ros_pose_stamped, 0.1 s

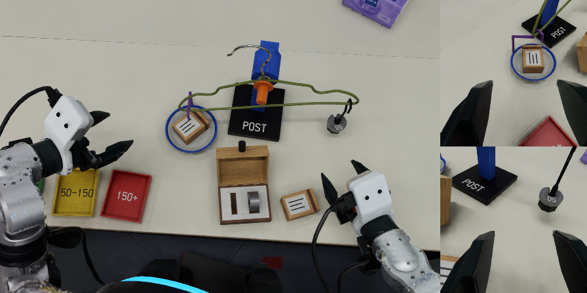R 321 -149 81, 76 51 -40, 60 -79 14, 51. L 269 214 145, 72 -47 -51, -54 -84 0, 57. Camera 82 -9 712, 34 10 -94, 27 -96 0
right_pose: {position: {x: 0.3208, y: -0.1490, z: 0.0809}, orientation: {x: -0.779, y: -0.303, z: -0.536, w: 0.120}}
right_gripper: {position: 0.0511}
left_pose: {position: {x: 0.2692, y: 0.2144, z: 0.1454}, orientation: {x: 0.834, y: -0.246, z: 0.474, w: 0.141}}
left_gripper: {position: 0.0573}

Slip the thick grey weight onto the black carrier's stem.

right_pose: {position: {x: 0.3101, y: -0.1322, z: 0.0859}, orientation: {x: -0.786, y: -0.386, z: -0.474, w: 0.096}}
right_gripper: {position: 0.0505}
left_pose: {position: {x: 0.2668, y: 0.2159, z: 0.1461}, orientation: {x: 0.834, y: -0.243, z: 0.473, w: 0.144}}
left_gripper: {position: 0.0581}
